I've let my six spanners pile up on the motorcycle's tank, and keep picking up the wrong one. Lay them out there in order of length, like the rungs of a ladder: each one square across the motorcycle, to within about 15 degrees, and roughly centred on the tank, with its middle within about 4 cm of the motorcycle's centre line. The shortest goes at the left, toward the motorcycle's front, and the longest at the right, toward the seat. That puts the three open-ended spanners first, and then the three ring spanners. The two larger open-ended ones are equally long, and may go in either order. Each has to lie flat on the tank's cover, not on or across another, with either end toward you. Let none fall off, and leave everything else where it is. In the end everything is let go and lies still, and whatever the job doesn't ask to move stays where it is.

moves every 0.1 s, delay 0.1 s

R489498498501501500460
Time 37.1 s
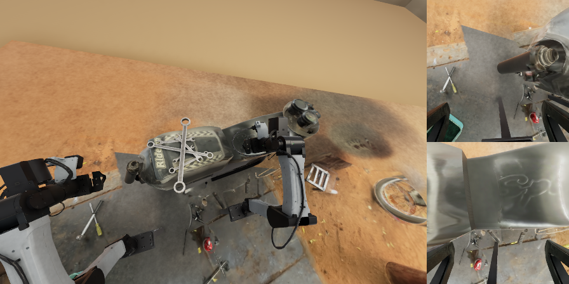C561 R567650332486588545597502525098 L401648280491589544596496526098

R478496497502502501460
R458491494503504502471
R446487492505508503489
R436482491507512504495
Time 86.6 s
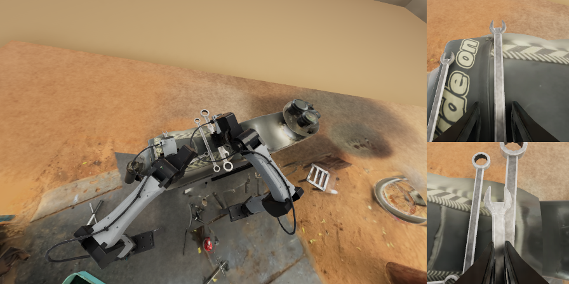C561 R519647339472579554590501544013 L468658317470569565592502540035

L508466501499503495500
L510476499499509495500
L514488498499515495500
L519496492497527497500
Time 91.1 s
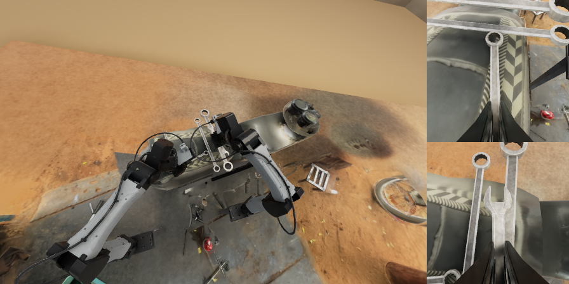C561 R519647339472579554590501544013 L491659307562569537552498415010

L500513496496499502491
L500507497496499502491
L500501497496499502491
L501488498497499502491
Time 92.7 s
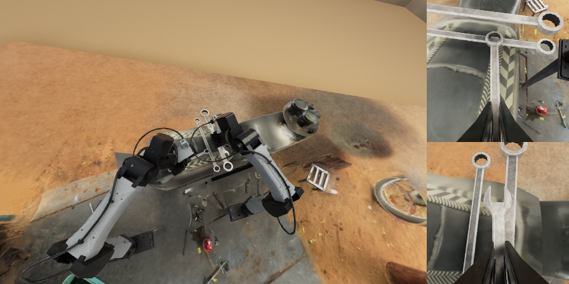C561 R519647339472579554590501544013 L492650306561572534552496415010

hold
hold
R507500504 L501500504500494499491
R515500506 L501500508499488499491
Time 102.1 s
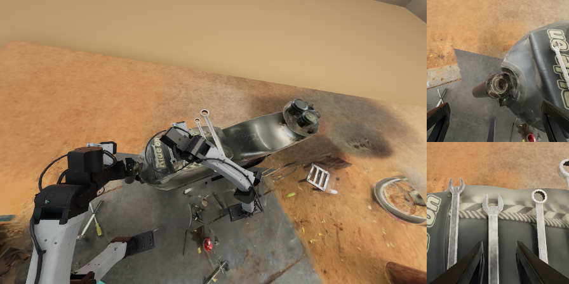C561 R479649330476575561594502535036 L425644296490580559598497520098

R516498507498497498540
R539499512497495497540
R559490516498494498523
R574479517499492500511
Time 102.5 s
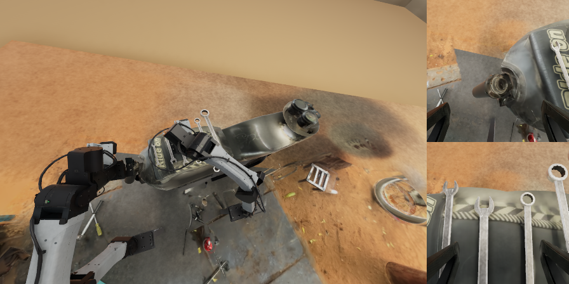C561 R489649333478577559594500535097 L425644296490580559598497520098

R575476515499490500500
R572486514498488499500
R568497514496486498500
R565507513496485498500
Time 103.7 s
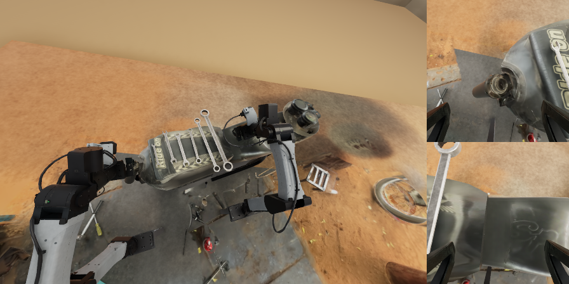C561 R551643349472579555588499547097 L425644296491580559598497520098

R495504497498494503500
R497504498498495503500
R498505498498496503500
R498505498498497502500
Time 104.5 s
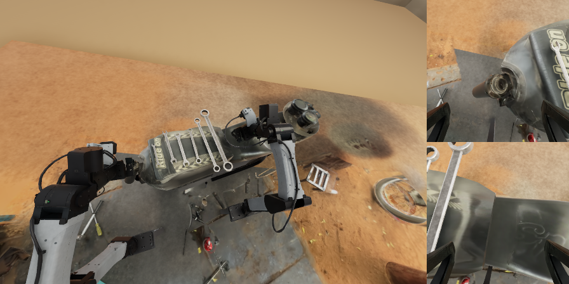C561 R550644348467579552585502552097 L425644296491580559598497520098

hold
hold
hold
hold
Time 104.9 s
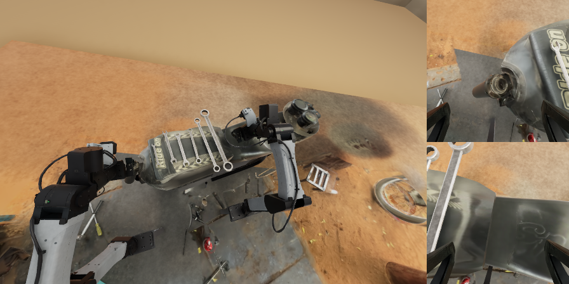C561 R550644348467579552585502552097 L425644296491580559598497520098

hold
hold
hold
hold
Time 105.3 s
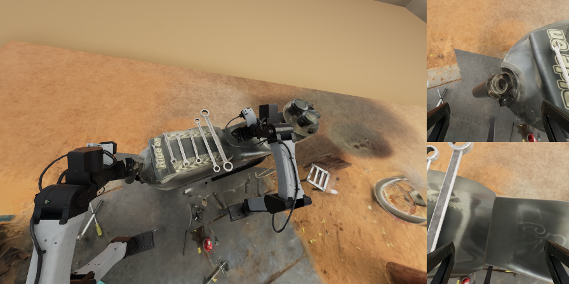C561 R550644348467579552585502552097 L425644296491580559598497520098

hold
hold
hold
hold
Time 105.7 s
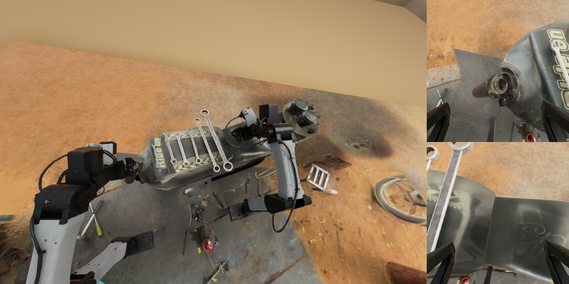C561 R550644348467579552585502552097 L425644296491580559598497520098

done
